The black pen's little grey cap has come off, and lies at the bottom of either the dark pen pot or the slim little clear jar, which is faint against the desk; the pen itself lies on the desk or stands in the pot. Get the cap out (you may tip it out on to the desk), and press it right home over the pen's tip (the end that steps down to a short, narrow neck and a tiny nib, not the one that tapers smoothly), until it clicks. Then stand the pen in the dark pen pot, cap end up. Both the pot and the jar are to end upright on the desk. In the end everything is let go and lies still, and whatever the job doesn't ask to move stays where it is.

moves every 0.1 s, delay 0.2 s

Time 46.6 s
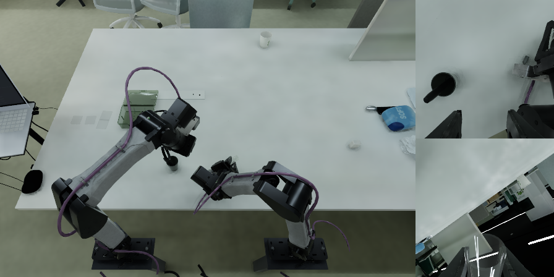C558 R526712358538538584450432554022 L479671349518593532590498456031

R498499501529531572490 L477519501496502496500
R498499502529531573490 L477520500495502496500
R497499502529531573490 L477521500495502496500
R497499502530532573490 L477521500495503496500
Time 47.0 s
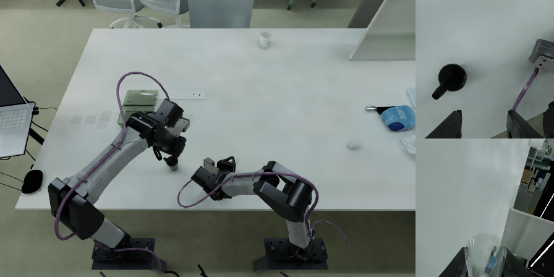C558 R526712357538538584518408534022 L471679351519595526590493458031

R497499502530532574490 L477522499495503496500
R498499502530532574490 L478522499495503496500
R497499502530531574490 L479523499494503496500
R497499502530531574490 L480523499494503496500
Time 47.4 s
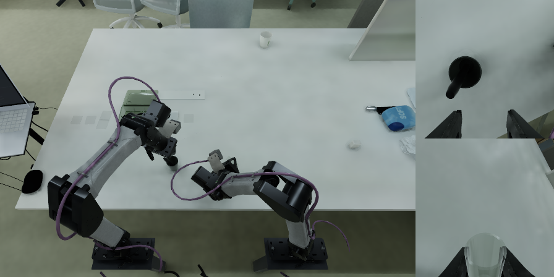C558 R526713357538538584577436494022 L464686352522596520590488459031

R506502504524523554490 L482523498494503497500
R514505506517515534490 L485523497494503498500
R527508509513509517490 L490519496495503498500
R534507514513507509490 L493514495495502498500
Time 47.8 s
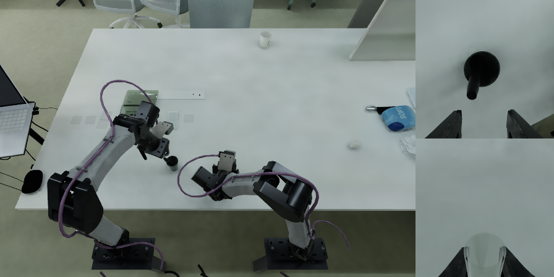C558 R527714357538538585593487465022 L457691354524596516590484459031

R534505516513505506490 L495511494496502498500
R526502517513503504490 L496509494496501499500
R517499516512501504490 L497508493496501499500
R512500515511501503490 L497508493496501499500
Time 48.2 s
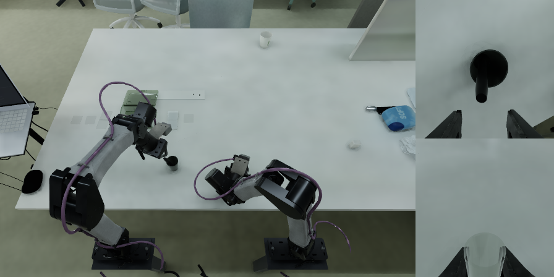C558 R542718359542531585590493458022 L456693355525596514589483458031

R511503513508501502490 L497507493497500499500
R510506510506501501490 L497507493497500499500
R507506508505500501490 L497506494
R504508507504500501490 L499502496
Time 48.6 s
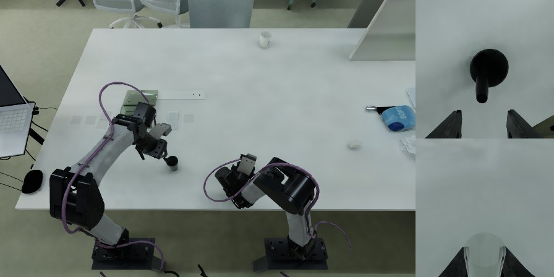C558 R546719361543526586590496456022 L456695354526596512589482458031

R503510505503500501490 L500500498
R503511505 L500500498
R502512504
R502512503
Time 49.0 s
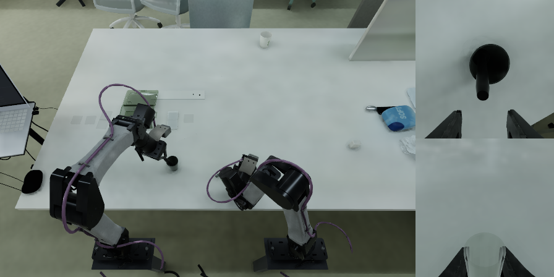C558 R547720362543524587590497456022 L456695353526596512589481458031

R501510502
R501508502
R501507502
R501508502
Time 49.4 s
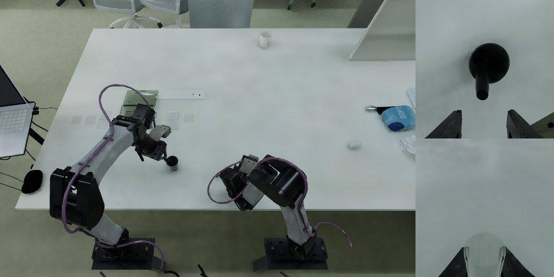C558 R547721362543523587590498456022 L456695353526596512589481458031

R501508502
R501508501
R501506501
R500503502
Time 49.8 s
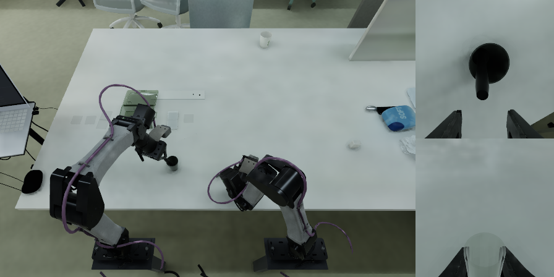C558 R547722362543523587590498456022 L456695353526596512589481458031

R499502502
R499502501
R499502500
R499502500
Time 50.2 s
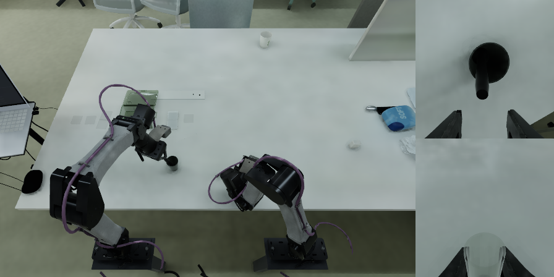C558 R548722363544522587589499455022 L456695353526596511589481458031

R499502500
R499502500
R499502500
R499502500
R499502500
R499502500
R499502500
R499502500
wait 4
R499502500499499500522
R499502500499499500522
R498495495500500500515
R497484491
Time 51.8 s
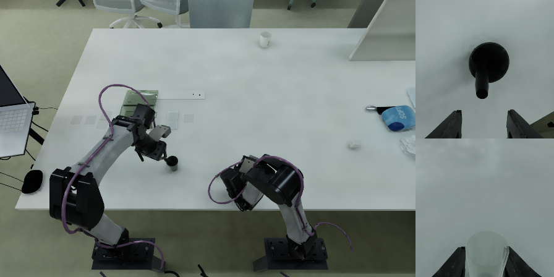C558 R547725363542525587590497457042 L456695353526596511589481458031

R494469486502501500488
R491454483502501500488
R494457486498499496493
R499469490494498491500
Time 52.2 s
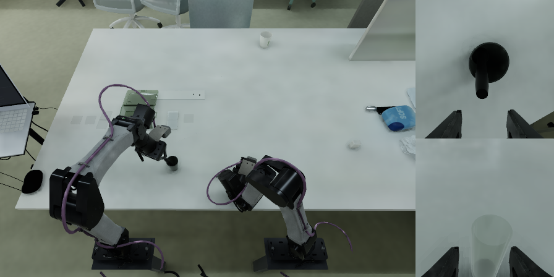C558 R544721360539527588592495461031 L456695353526596511589481458031

R502485493489496485500
R500493494485493483500
R496493497483490483500
R493491498484489485500
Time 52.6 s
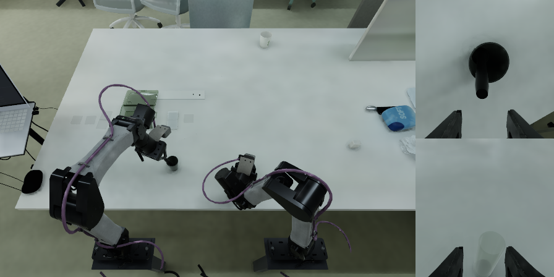C558 R544716357539533586592481466031 L456695353526596511589481458031

R492490499484488485500
R492491499483487485500
R492491500483486486500
R493490500484486486500
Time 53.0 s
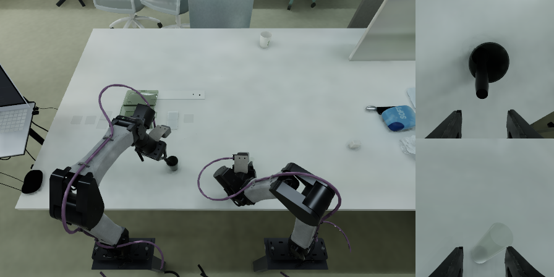C558 R541717356534545583591461484031 L456695353526596511589481458031

R493490500484486487500
R492490500484485487500
R492490501484484488500
R492489501484484489500
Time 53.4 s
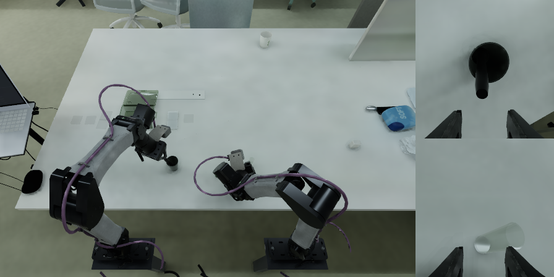C558 R539718356530557577585447506031 L456695353526596511589481458031

R492489500484483489500
R491489500484482490500
R491489500484482490500
R491488500485481491500
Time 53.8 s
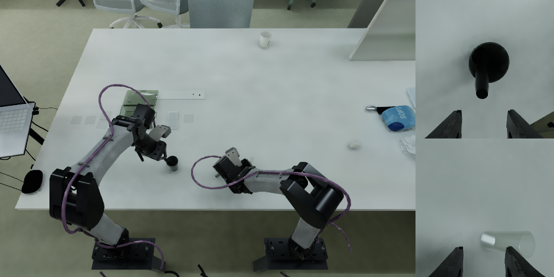C558 R537719355525570567574441534031 L456695353526596511589481458031

R491488500485480492500
R491490499484480493500
R491490499484479493500
R490491499484479494500
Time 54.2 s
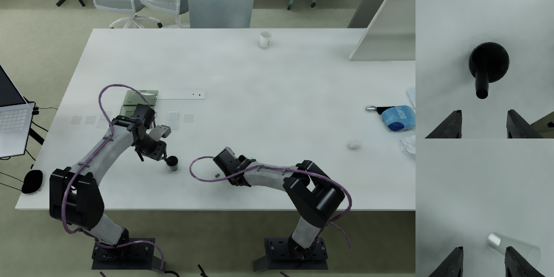C558 R535719355519580557561445557031 L456695353526596511589481458031

R491494498484478494500
R492497497483478494500
R492499496483477495500
R491499496483477496500
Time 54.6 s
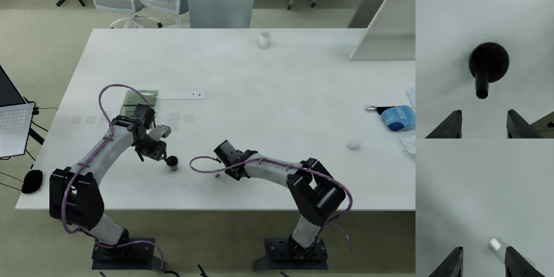C558 R532718355513588545545454577031 L456695353526596511589481458031

R491498496483476498500
R491498496483476498500
R491498495483475500500
R491498494483475501500
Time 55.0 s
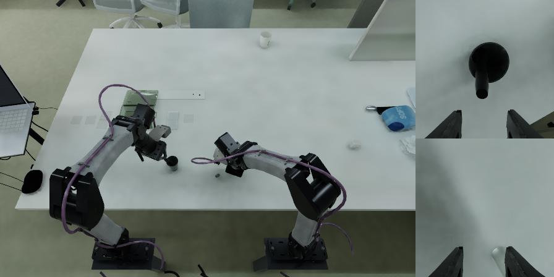C558 R530718355507594533529467590031 L456695353526596511589481458031

R491498494484475502500
R490498494484475504500
R490498493484474505500
R490498492484474506500
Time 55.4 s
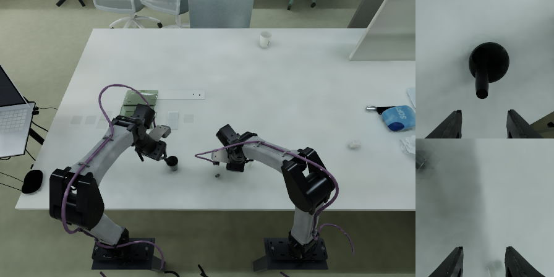C558 R528719355499598518508482598031 L456695353526596511589481458031

R490497492485474508500
R490497491485475510500
R490497491486475511500
R489497491486475513500
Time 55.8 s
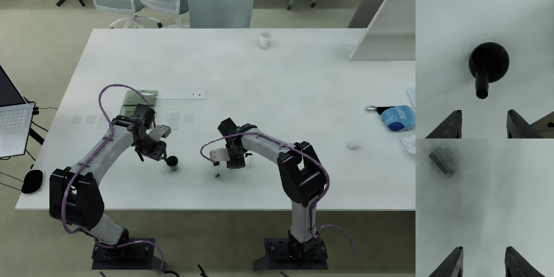C558 R525719355490600502486497599031 L456695353526596511589481458031

R488496490486475514500
R488495490487476516500
R488495489488477518500
R489495488488477519500
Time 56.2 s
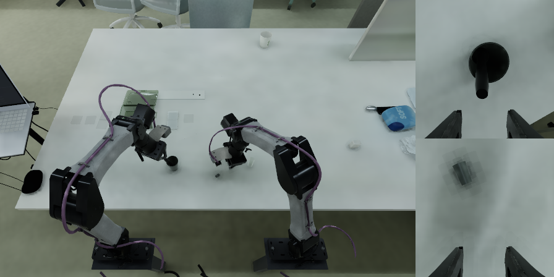C558 R522721356478596485462506592031 L456695353526596511589481458031

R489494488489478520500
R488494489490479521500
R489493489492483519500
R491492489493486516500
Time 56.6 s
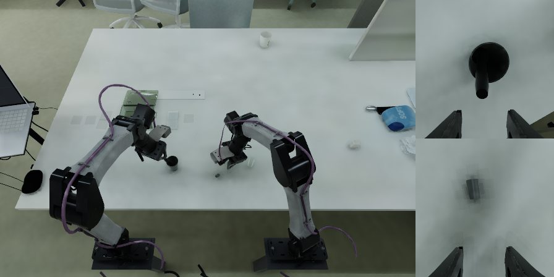C558 R520722355467590473445505584031 L456695353526596511589481458031

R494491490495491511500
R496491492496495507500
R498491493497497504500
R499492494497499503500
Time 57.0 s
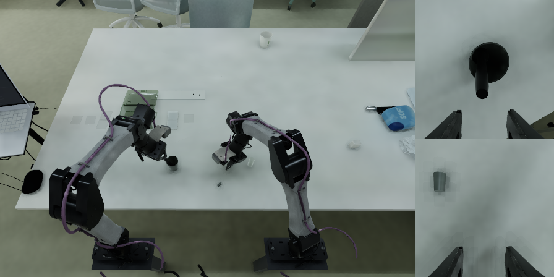C558 R518721354460585466436501577031 L456695353526596511589481458031

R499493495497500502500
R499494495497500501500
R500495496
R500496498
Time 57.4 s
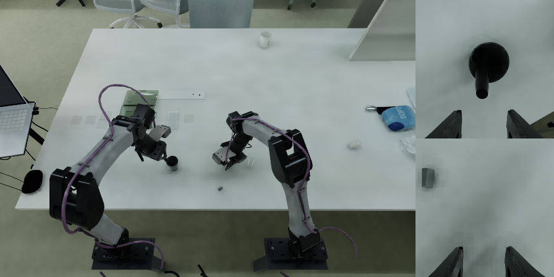C558 R517721353458584464435501576031 L456695353526596511589481458031

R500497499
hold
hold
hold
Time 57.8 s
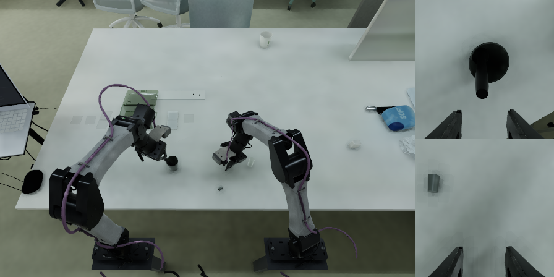C558 R517720352458583463435502576031 L456695353526596511589481458031

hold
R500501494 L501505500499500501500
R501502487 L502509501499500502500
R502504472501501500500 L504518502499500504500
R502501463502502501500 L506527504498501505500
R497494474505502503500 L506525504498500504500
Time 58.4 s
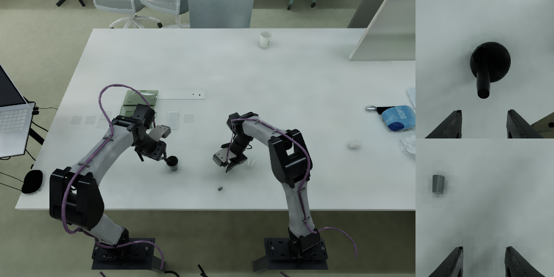C558 R519723348460582460436506576031 L455696353525596512589482458031

R489495478507502504500 L508526505498500503500
R487502478507503504500 L507525505499500503500
R486511476505503502500 L508524505
R483514482504502502500 L508522504
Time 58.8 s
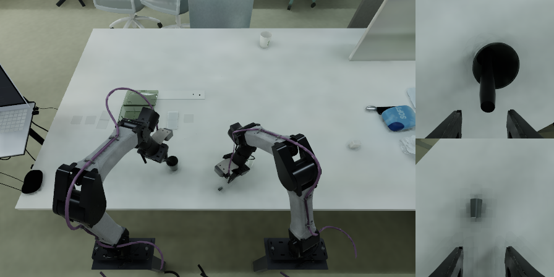C558 R519723337459582461436505577031 L456702353521597511589485458031

R483513496505502503500 L508517504
R489512501505503503500 L507514503
R494510502504502503500 L506512502
R496509500503502502500 L505511501
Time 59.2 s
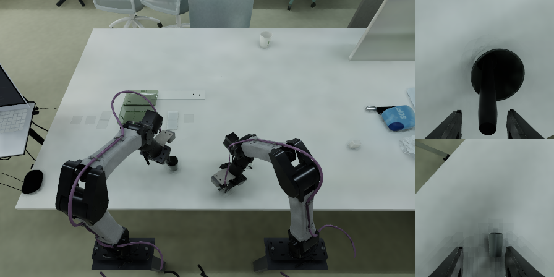C558 R516727332459583462437503577031 L457705354520597511589486457031

R496506500 L504510500
R497504500 L504510500
R497503499 L504510500
R498503498 L504510500
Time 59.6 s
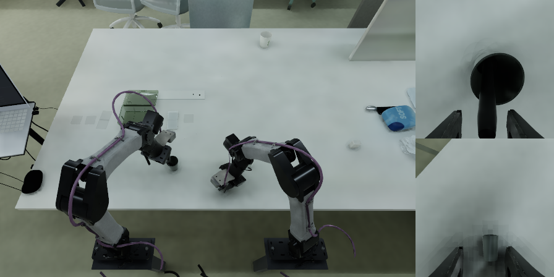C558 R515729332457583464437501578031 L457706354520597512589486457031

R499503498 L503509499
R500503498 L502505500
R501503499
R501503499
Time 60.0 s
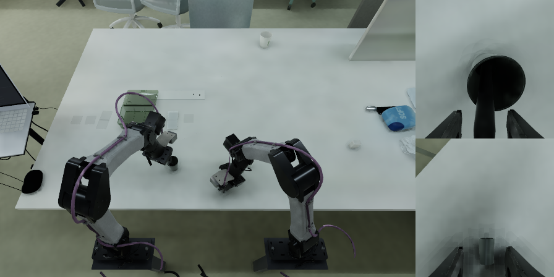C558 R515729332455582464438500579031 L458708354520598510589486458031

R501503499 L500499500500500500470
R502503499 L500499500499500500470
R502503499 L500499500499500500488
R502503500 L500499500500500500488
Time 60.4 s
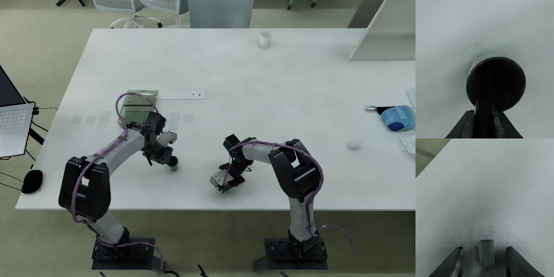C558 R514729332455582465438500579031 L458708354520597510590486458013

R502503500 L500499500500500500488
R503503500
R502503500
R502503500500499498470
R503503500500499498470
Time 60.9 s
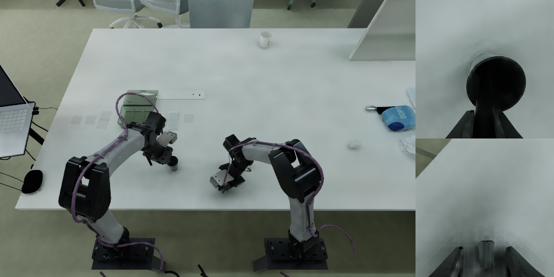C558 R514729332455582465438500579021 L458708354520597510590486458013

R502503502501499499489
R502503503501500499490
R502503502501500499490
R502503502501500499490
R501502502 L498493501
R501502502 L496486501
R501502502 L495471500
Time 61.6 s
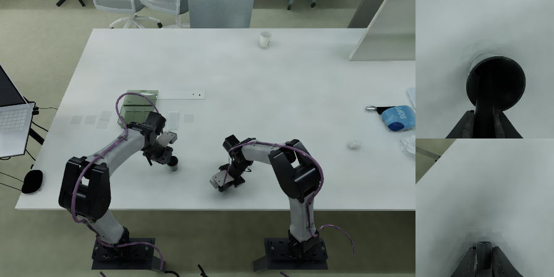C558 R514729331456582464438501579011 L458708354520598509590486458013

R501502502 L494460499
R501502502 L495465498
R500494503 L494461495
R499487504 L492457492
